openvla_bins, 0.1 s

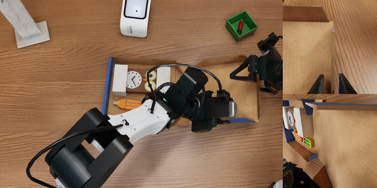R 276 -37 841, -70 18 69, 71 27 65, 83. L 227 68 831, 86 26 44, -10 93 -36, 15. Camera 905, -4 -32 -95

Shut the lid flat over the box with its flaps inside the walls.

128 128 128 128 129 128 227 128 128 128 127 127 128 98
